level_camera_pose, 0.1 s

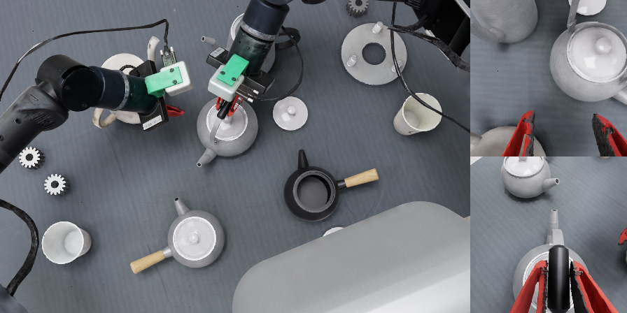R -16 765 227, -37 70 -61, -86 -1 50, 14. L -106 794 250, 54 83 15, 28 -1 -96, 40. Camera 919, 0 98 18, 100 0 0
R496691307463570439414499550014 L474698312554583515528499404040

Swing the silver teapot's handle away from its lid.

R496692307463570439414498550000
